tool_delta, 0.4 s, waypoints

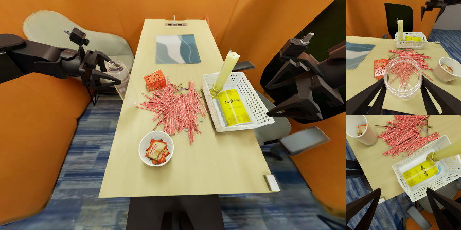R 265 223 185, -35 93 14, 40 1 92, 99. L -182 255 309, 92 37 13, 14 -1 -99, 65. Base. Camera 444, 1 86 51, 100 -1 0

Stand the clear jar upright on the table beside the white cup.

R500500500500500500501 L490657499464500515488
